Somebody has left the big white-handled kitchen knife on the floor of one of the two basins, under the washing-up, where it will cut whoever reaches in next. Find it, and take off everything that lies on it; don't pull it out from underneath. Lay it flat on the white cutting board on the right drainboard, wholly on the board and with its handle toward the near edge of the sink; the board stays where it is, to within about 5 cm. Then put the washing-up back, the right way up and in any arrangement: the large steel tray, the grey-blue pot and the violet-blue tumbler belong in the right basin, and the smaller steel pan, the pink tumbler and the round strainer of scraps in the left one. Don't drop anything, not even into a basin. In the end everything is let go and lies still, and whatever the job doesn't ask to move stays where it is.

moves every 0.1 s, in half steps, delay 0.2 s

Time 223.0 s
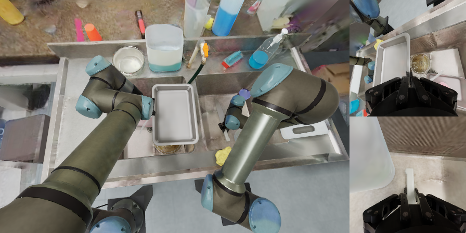C571 R603767316506594467402500482025 L482671313552582478415553494004

R500500500500500500475
hold
hold
hold
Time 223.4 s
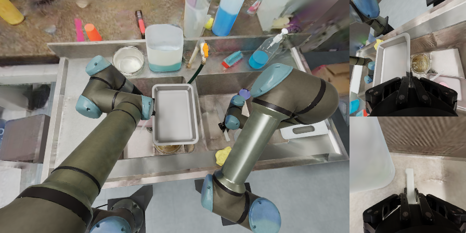C571 R603767316506594467402500482025 L482671313552582478415553494004

R500488500
R501476497
R501456497
R502444496
R503444498
R503450498
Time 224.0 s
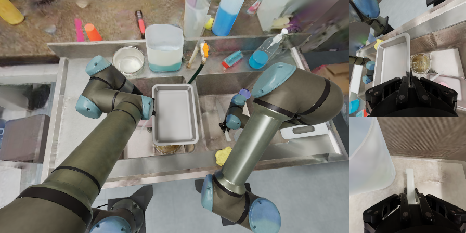C571 R603762315507594466402500482025 L482671313552582478415553494004

R502472499
R503486501
hold
hold
